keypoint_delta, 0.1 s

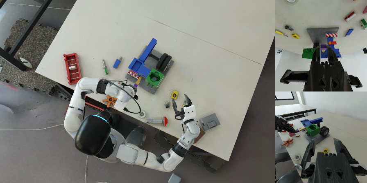R 202 1176 245, -29 20 94, 96 1 30, 57. L -19 1246 312, 25 87 42, -85 -1 53, 19. Camera 1398, 0 97 23, 100 0 0

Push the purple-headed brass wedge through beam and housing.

R500500500496500499504500502 L501497500518499490486498510
